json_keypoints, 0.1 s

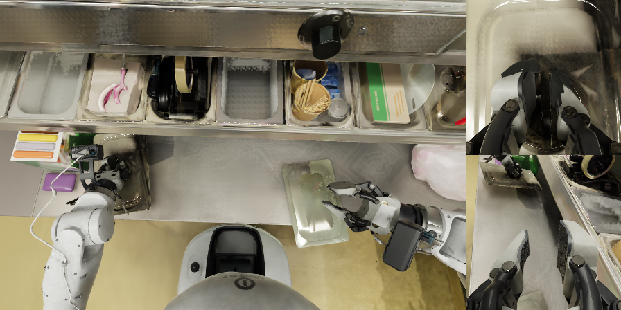R 282 -162 310, 30 95 -10, 88 -24 40, 28. L 387 380 76, 75 13 -64, 16 -99 -1, 9. Camera 239 24 762, 26 1 -97, 3 -100 0
{"right": {"points": [246.1, -276.3, 321.6, 261.1, -156.8, 300.5, 303.1, -168.1, 319.8]}, "left": {"points": [296.9, 364.2, 153.6, 389.8, 365.3, 76.2, 385.0, 394.2, 76.4]}}

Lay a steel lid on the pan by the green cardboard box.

{"right": {"points": [246.2, -276.3, 321.5, 261.1, -156.8, 300.6, 303.1, -168.1, 319.8]}, "left": {"points": [296.4, 366.5, 155.0, 388.7, 372.2, 77.9, 385.4, 391.9, 78.0]}}
